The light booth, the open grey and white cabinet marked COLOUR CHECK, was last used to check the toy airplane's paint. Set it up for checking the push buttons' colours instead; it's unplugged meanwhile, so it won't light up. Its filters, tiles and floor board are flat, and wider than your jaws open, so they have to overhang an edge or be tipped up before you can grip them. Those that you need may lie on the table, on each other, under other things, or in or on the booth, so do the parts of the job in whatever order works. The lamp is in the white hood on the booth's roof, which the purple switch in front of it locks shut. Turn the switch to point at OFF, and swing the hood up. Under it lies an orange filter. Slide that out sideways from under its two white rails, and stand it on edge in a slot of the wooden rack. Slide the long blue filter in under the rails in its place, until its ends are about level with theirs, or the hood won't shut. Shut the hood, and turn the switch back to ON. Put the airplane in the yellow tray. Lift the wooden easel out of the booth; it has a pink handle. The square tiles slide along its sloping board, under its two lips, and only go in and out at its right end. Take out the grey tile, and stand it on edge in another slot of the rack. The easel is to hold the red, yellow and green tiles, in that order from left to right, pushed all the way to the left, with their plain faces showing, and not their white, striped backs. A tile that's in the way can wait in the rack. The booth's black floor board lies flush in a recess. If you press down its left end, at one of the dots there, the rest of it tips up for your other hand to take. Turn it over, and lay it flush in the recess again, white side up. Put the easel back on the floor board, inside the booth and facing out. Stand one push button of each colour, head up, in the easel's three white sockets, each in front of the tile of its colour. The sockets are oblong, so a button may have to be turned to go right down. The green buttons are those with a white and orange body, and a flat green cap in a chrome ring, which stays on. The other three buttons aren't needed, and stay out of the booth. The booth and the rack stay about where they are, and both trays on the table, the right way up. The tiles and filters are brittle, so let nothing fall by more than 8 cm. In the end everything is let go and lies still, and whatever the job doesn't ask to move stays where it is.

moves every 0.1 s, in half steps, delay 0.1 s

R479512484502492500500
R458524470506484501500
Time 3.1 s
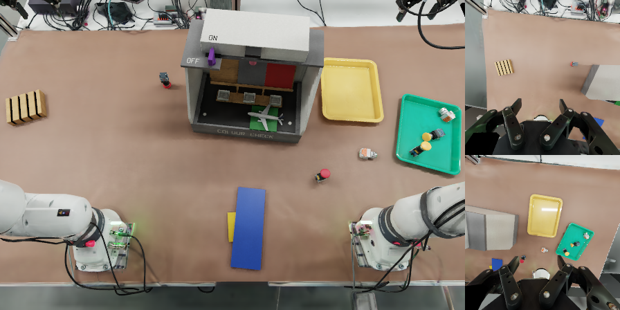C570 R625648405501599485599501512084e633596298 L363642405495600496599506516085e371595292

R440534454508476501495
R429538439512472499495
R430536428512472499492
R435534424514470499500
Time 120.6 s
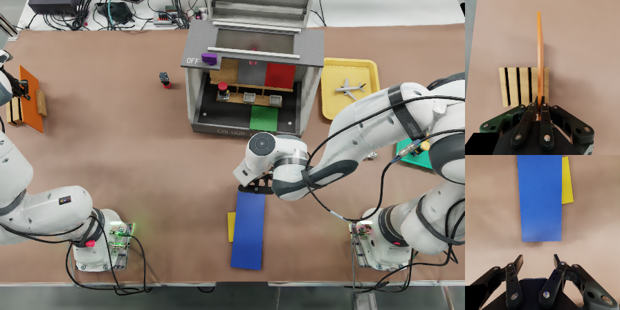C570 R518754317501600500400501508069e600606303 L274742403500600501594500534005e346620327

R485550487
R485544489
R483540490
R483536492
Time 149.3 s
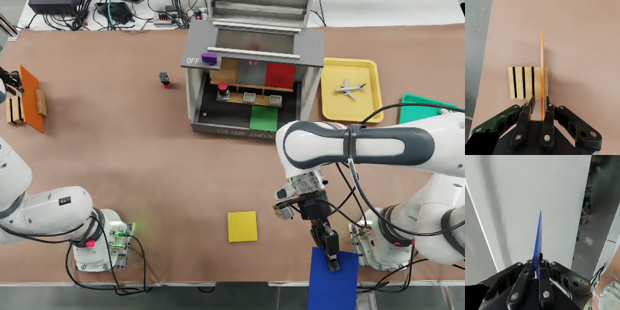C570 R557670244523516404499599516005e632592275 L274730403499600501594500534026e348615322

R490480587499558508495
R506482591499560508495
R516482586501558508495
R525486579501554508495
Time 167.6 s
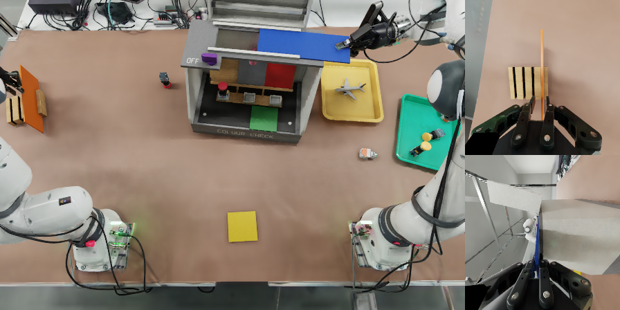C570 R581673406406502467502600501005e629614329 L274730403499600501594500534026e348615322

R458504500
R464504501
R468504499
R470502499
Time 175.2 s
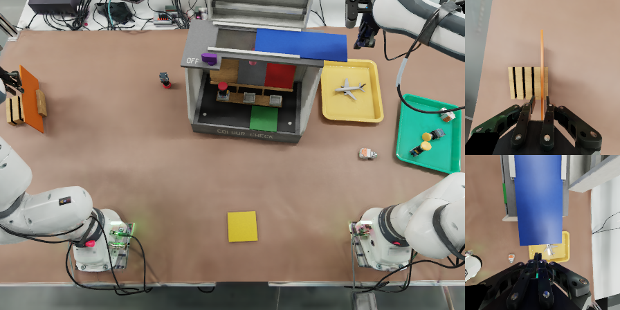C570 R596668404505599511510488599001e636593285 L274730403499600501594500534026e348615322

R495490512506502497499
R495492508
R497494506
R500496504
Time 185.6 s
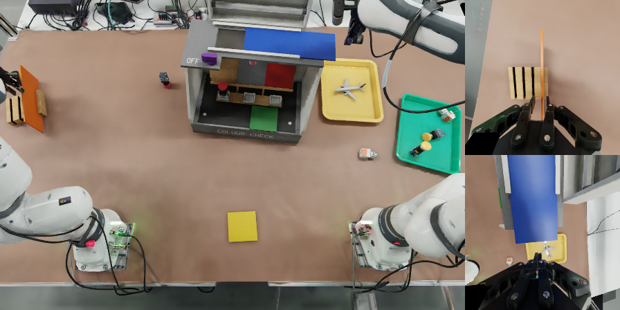C570 R589667406506599513511486598001e632593287 L274730403499600501594500534026e348615322

R498504504
R497502506
R497502506
R497500508
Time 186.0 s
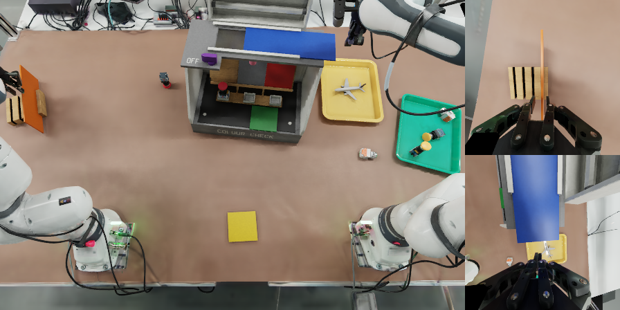C570 R589668406507599513511486598001e633593287 L274730403499600501594500534026e348615322

R497500508
R497500508
R497500508
R497500508
R497500508
R497498506
R500498504
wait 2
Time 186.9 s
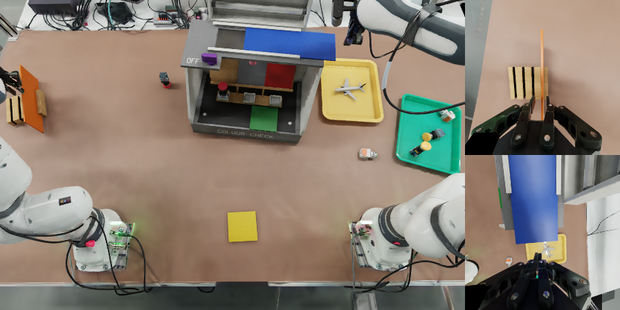C570 R588668407507599513511486598001e632593287 L274730403499600501594500534026e348615322

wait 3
R496510500
R490522501
R486532503
R480540504
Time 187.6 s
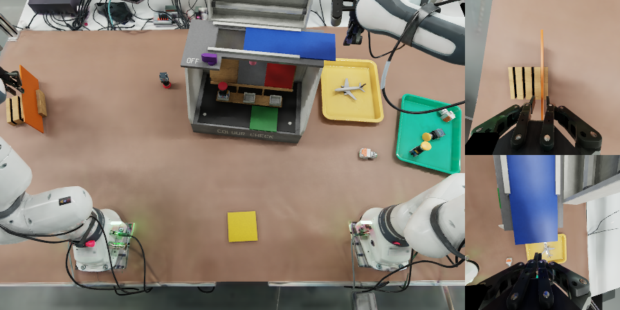C570 R588669407508599513512486598001e631594288 L274730403499600501594500534026e348615322

R480536504
R482532502
R486526499
R488522497
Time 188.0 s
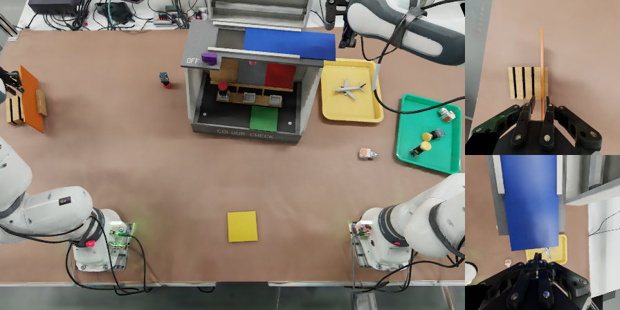C570 R586673409509599513512486598001e629594290 L274730403499600501594500534026e348615322

R480514494
R472510494
R464506495
R460504498
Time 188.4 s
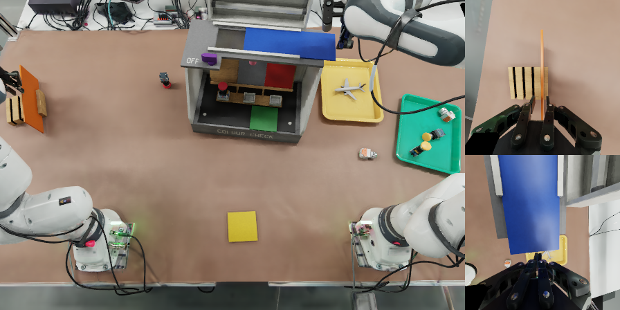C570 R584674408509599513512486598001e629594291 L274730403499600501594500534026e348615322

R460502500
R459500504
R455500506
R453502506
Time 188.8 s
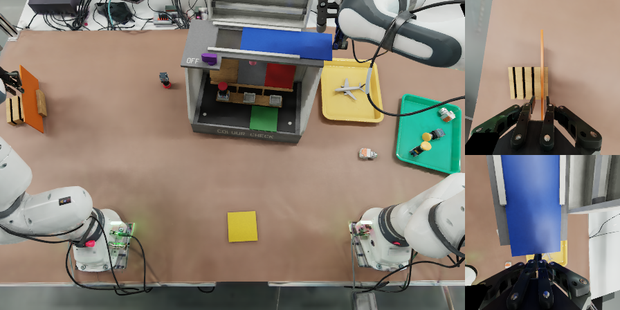C570 R580674408509599514511485598001e627595292 L274730403499600501594500534026e348615322

R451502506
R451504504
R452502502
R452502502497500506499
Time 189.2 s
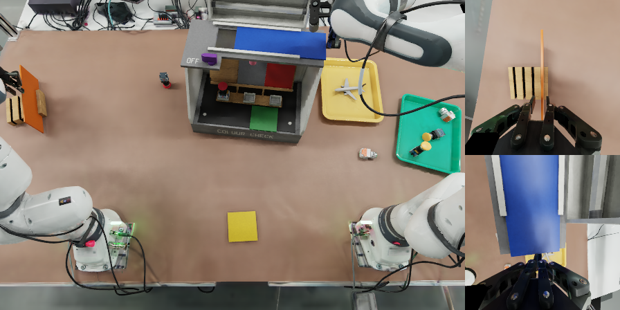C570 R575674410509598515511484598001e625595293 L274730403499600501594500534026e348615322

R452502500497500506499
R442502501497500508499
R434502502499500508499
R423502503499498508499
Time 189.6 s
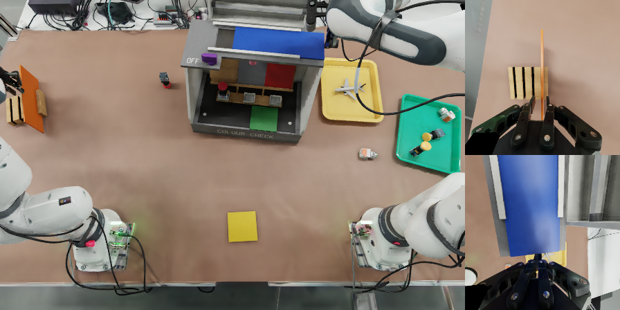C570 R575674410511599513512486598001e624596294 L274730403499600501594500534026e348615322

R413502504501498510499
R403502505501498510499
R393502507503498512499
R383502508503496512499
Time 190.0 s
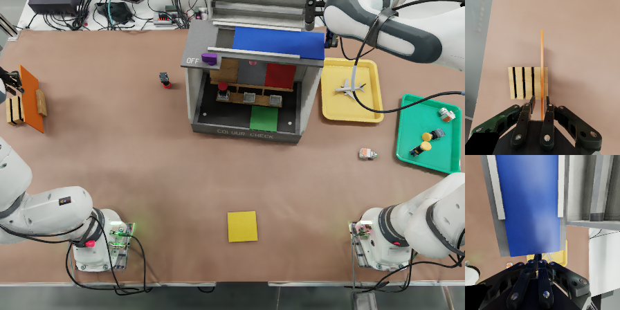C570 R575674410513598511512488598001e622596296 L274730403499600501594500534026e348615322

R383502508505496514499
R375502509507496515499
R369502510507496517499
R365502510508494519499
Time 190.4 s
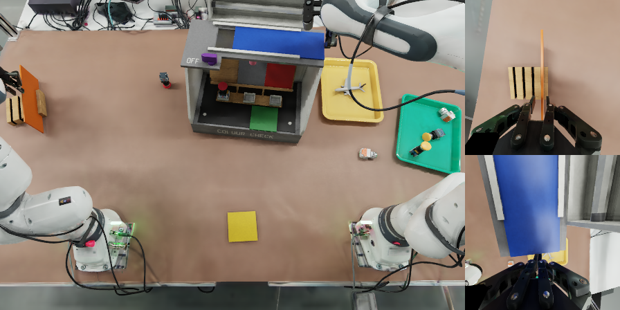C570 R575674410516598509513488599001e621597297 L274730403499600501594500534026e348615322

R358502511508494521499
R352502511508494521499
R352502511508494521499
R352502511510494523499
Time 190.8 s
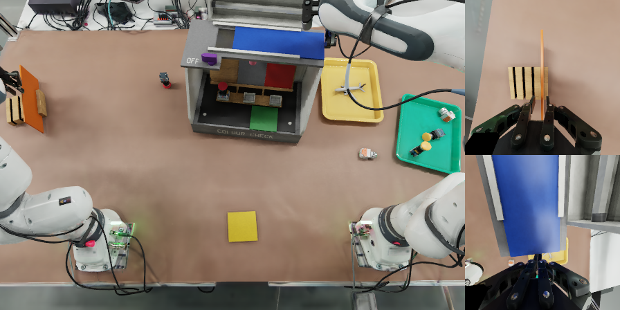C570 R575674410517598509513489599001e620597298 L274730403499600501594500534026e348615322

R352502511510494523499
R352502511510494525499
R352502511510494525499
R352502511510494525499
R352502511510494525499
R352502511510494525499
R352502511510494525499
R352502511510494525499
R352502511510494525499
R352502511512494525499
R352502511512494525499
R500500500500500500499
hold
R508500499
R508500499
R509496495503498506499
R509494491507496515499
R509492487508494519499
